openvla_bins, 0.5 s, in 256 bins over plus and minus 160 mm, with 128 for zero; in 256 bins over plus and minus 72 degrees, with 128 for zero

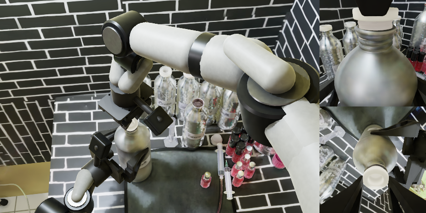R -68 31 755, 0 57 82, -67 61 -43, 33. L -68 84 827, 68 -57 46, 73 56 -39, 86. Camera 904, 0 -56 -83

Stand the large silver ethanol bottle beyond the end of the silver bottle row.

130 128 132 128 158 172 56 127 128 128 128 128 128 208
